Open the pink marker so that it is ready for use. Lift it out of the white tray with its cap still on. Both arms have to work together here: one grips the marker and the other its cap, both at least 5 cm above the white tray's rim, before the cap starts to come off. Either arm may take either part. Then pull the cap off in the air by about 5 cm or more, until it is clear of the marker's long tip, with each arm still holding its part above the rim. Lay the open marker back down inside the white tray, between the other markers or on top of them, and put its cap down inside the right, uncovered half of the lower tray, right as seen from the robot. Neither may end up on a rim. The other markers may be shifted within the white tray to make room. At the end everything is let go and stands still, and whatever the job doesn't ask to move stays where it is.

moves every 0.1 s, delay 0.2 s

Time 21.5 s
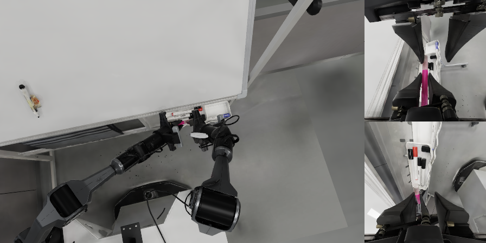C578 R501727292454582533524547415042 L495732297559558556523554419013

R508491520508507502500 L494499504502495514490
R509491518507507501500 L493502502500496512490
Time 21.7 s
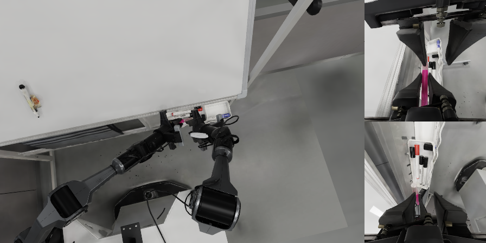C578 R501727293453581534523549416036 L495731298556559558521557420013

R510492516506508500500 L493503499500497509490
R511492514505508500500 L494504498500498507490
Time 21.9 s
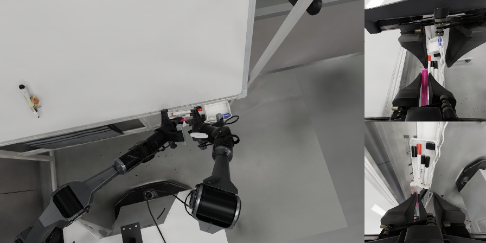C578 R500727294451580535523550417036 L495730299552561559521558421013

R512492514505508500500 L495504497499499505490
R512492514505508499500 L495503497499499505490
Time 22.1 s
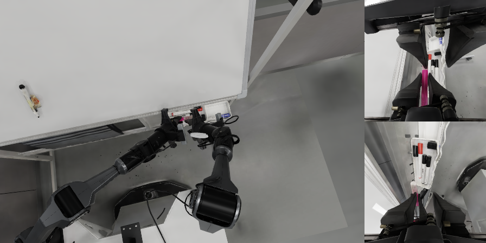C578 R500727294451580535523551417036 L495731299551562559520559421013

R512492514504508499500 L495502497499499505490
R510493511504506499500 L496501498499499504490
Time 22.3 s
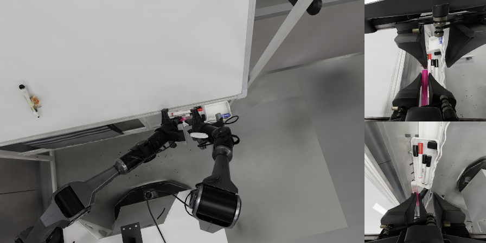C578 R501727295452579537521552417036 L494731299550563559519559421013

R507493509503505499500 L498500498
R505494507502503500500 L499499499
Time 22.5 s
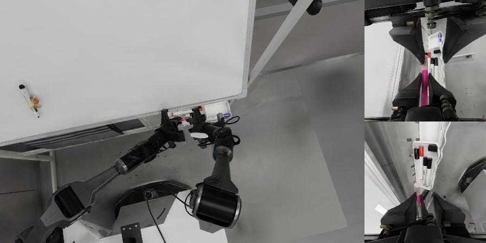C578 R502727295453579539519552417036 L494732299548565559518559421013

R503495505 L500498500
R501497502 L500498500
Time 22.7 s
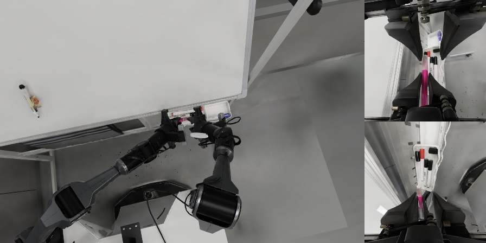C578 R502726296454579541517553417036 L493732298548565559518559421013

L500498500
hold
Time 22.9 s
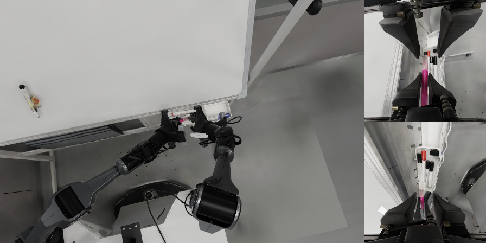C578 R503725297454579541517553417036 L493732298547565559517559421013

hold
hold
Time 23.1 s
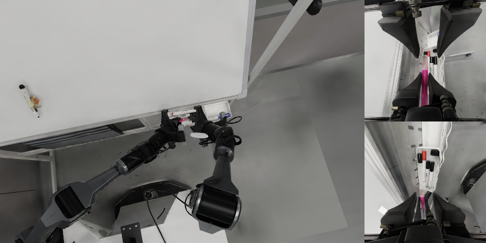C578 R503725297454578542516554417036 L493732298547565559517559421013

R492506507501500500500
R484512515502501499500
R484515515
R489517511
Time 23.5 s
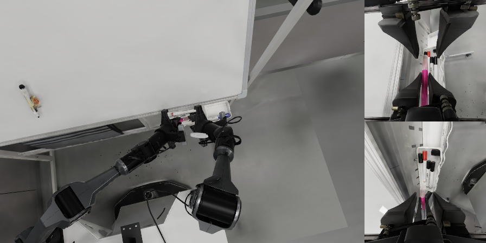C578 R501726299454578543516555418036 L493732298548565559518559421013

R494513506
R497510503
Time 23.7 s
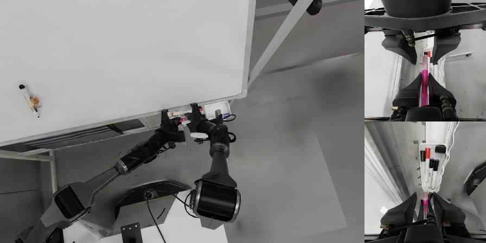C578 R499728301455578544515555418036 L493732298548565559518559421013

R498507500499499499464
R498505499499498499464
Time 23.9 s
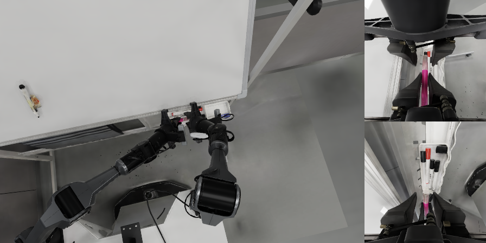C578 R499729302456578545514555418036 L493732298548565559518559421013

R498504499499498499479
R499503500500498499486
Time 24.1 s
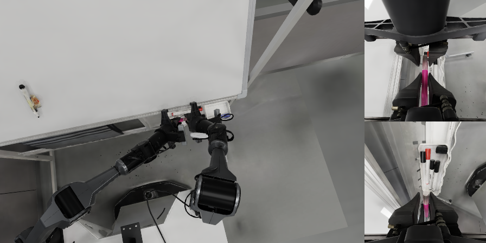C578 R499730302456578544514555418014 L493731299547565559518559421013

R499503500500498499487
R499503500500499499487
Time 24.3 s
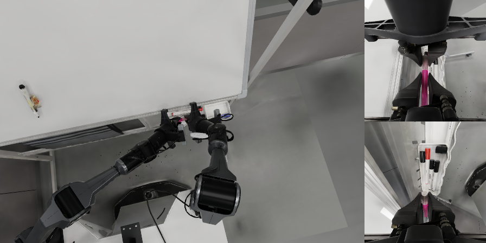C578 R499730302456578544515555418014 L493732299547565559518559421013

R499502500
hold
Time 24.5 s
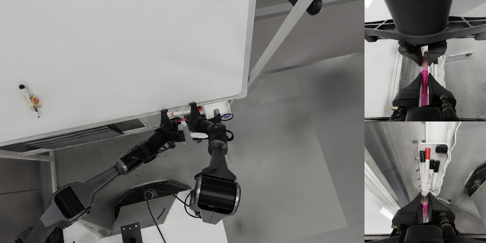C578 R498730302455578544515555418014 L493732299547566559518559421013

R513499499501502497490 L500500498499498501490
R526497498501505495490 L498500496498496503490
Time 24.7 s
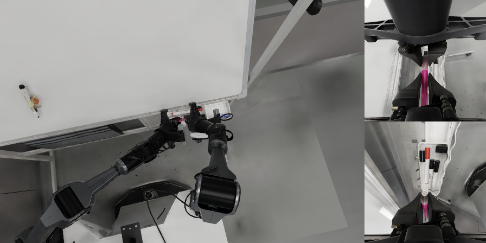C578 R498730302455578544516555418014 L493732299547566559518559421013

R537495497502507493490 L496501495497495505490
R545493498502510491490 L493502496497494507490
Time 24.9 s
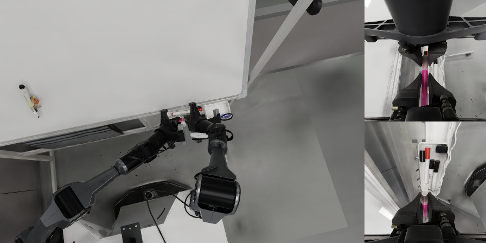C578 R499730301455578543517555418014 L494731297546566559519558421013

R541495501502510491490 L489504500498494507490
R544496504503511490490 L484507502497493508490
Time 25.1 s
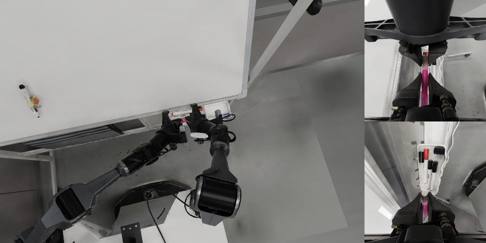C578 R501729299455578543517555418014 L495731296546566559519558420013

R547496506504513489490 L481509503497493509490
R550496508504514488490 L479510505497493510490
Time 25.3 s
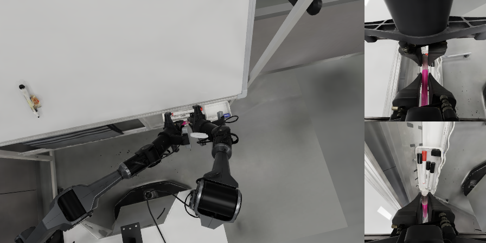C578 R503728298455579542518554418014 L497730294546567559519557420013

R547497510504514488490 L477511506497493510490
R546500514504512491490 L475511509498494508490
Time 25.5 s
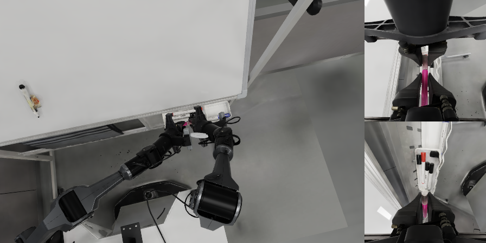C578 R504728297456579542518554418014 L498729293546567559519557420013

R546502518504510493490 L474512510499495506490
R545503519504510493490 L473512511499496506490
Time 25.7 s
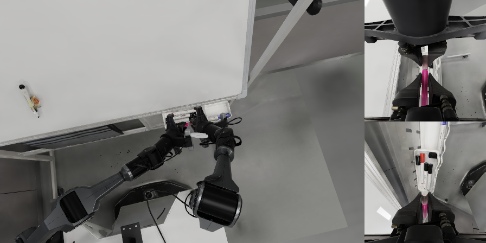C578 R504728296455579542518554417014 L499729293546567559519557420013

R535503517503507496490 L476511511499497504490
R519504511501502500490 L483509508500499502490
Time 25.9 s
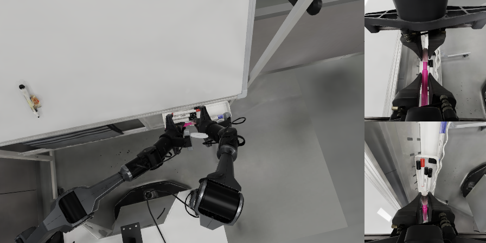C578 R513729300462580546516555418014 L496730293543568559519557420013

R506505506499497504490 L490505506502502499490
R501504505499496506490 L494502506503503497490
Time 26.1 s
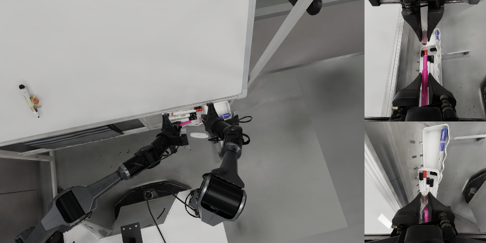C578 R517730303464580547515555418014 L493732294542569559519557420013

R500502502499497505490 L495501506503502498490
R499499499499498504490 L494501507
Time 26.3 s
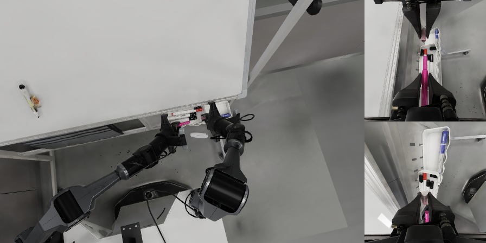C578 R518731304462580546516555418014 L493732294545568559518557420013

R498498498 L494502506
R498497497 L494502506
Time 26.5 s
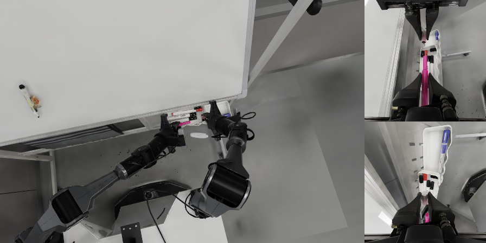C578 R518731305460580546516555418014 L493732294546566559518558421013

R498498497 L493503506
R498498497 L494503505
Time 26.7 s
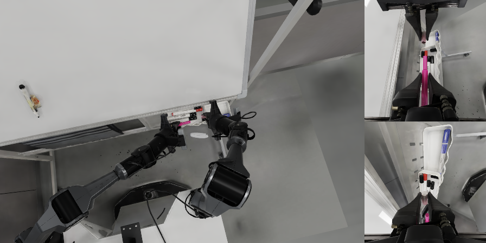C578 R518731305460579546516555418014 L493732294546566559518558421013

R498498497 L496502503
R499498498
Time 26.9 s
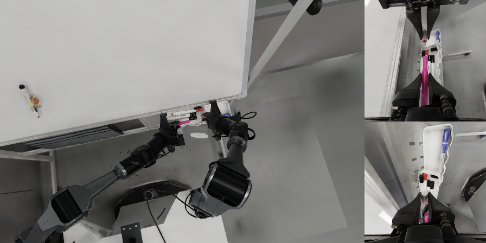C578 R518731305459579545515555418014 L491732295545566560518558421013

R499498499
hold
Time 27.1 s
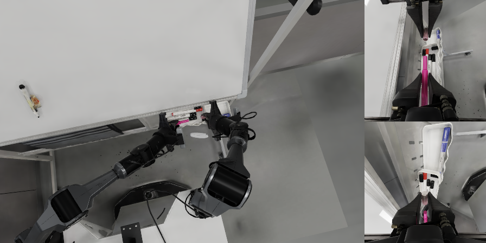C578 R518731304458579545515555418014 L491732296545566560518559421013

hold
hold
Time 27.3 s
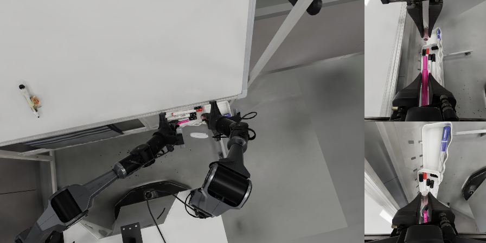C578 R518731304458579545515554417014 L491732296545566560518559421013

R511507494500499500490 L503508496
R522515488500497502490 L506517492
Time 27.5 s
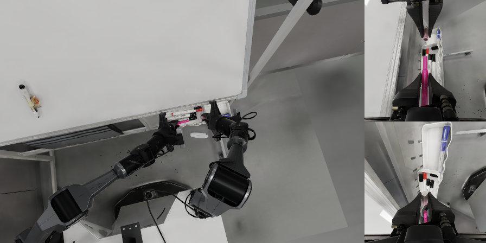C578 R518731304458579545515555417014 L491732296545566560518559421013

R527520484499496502490 L507522490
R526527490499497502490 L510528492500502500490
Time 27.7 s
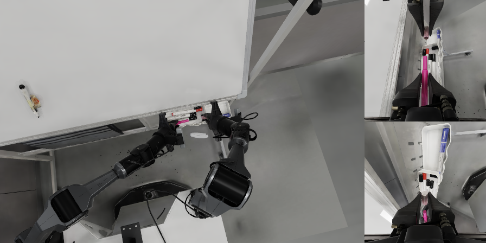C578 R521732303458579545515555418014 L491732296545566561520559422013

R525531499500497501490 L513531495500503500490
R524532503 L512530498501502499490
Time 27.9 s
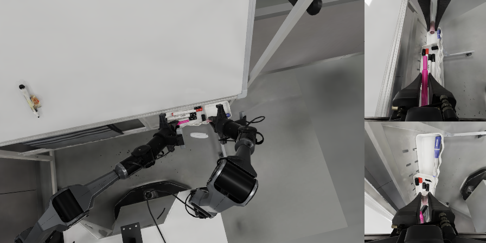C578 R527737300456579543515554417014 L493737295546565561519559422013

R521532511 L512526506
R518533517 L513520512
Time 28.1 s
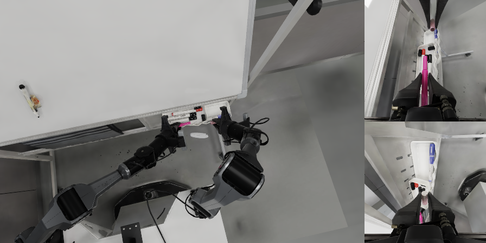C578 R530742301455579543516554417014 L494741295547565560519559422013

R514528517 L510514513
R510527521 L506512515
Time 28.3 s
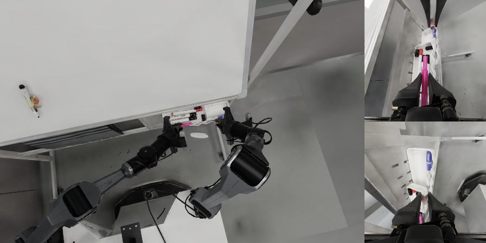C578 R534748304454578543516554418014 L497745296549563560518560422013

R507524524 L503512516
R504522524 L500512518
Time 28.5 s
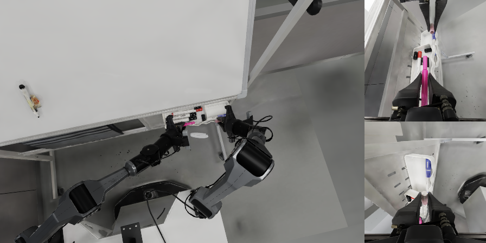C578 R536752306454578543516554417014 L499746297550563560517560422013

R500514517 L497509513
R498511513 L496508511
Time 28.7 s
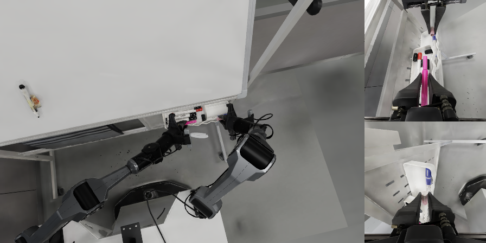C578 R537756310455578543515554417014 L500748301550563560518560422013

R497510512 L497507509
R497510513 L497506509
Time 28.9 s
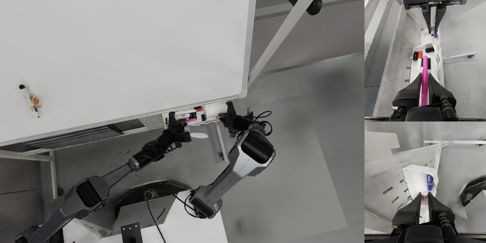C578 R537759312455578543515554417014 L499750302549563560518560422013

R498509511 L497505508
R497507510 L497505507
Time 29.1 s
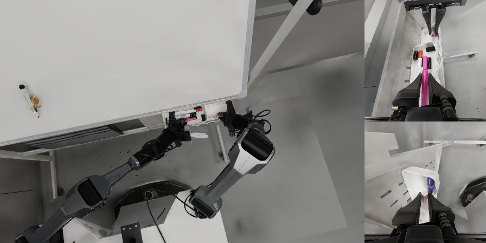C578 R537760313455578543515554417014 L499750303549563560517560422013

R497507508 L498504507
R496508506 L498504507
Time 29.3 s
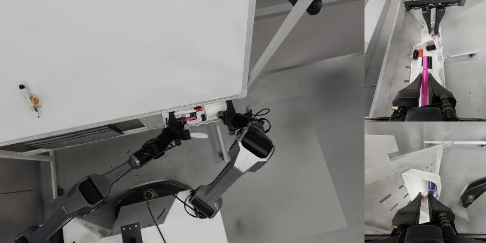C578 R538761315455578543515555417014 L499751304549564560517560422013

R496506507 L498504507
R497505508 L498504507
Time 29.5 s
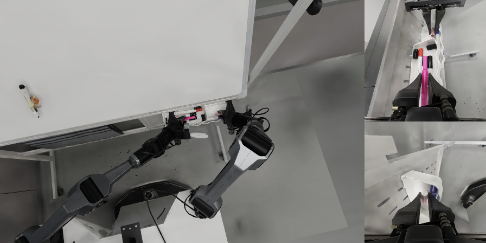C578 R537763316455578543515554417014 L499752305548564560517560422013

R497503505 L498502505
R498502503 L499501503
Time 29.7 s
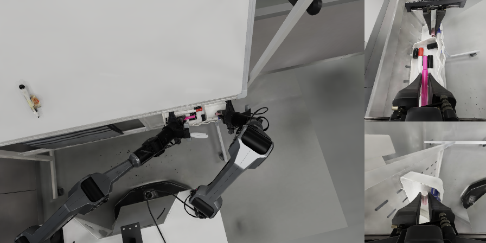C578 R537764317455578543515554417014 L499753306548564560517560422013

R497500501
R498500501
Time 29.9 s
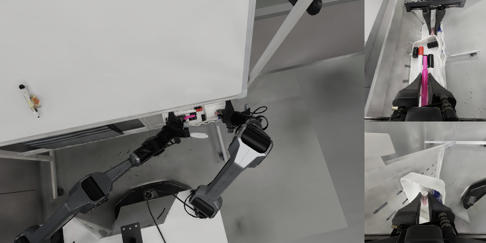C578 R537764317454578543515554417014 L498753306548564560517560422013

R498500501
R497500501
